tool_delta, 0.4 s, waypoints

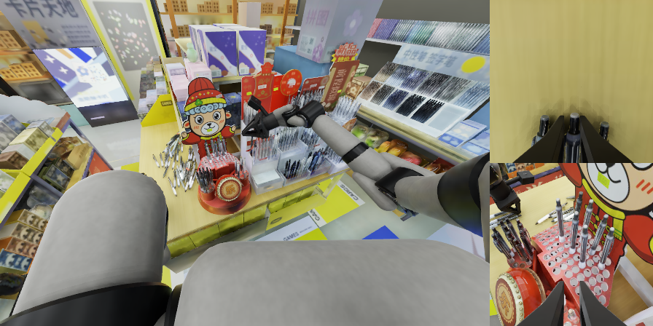R 6 345 515, -84 53 10, 13 1 99, 11. L -397 664 368, -11 97 21, 90 1 43, 11. Base. Camera 676, 1 71 71, 100 -2 0

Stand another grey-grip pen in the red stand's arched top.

R500500500500500500501 L503496491500505500489 B500500500
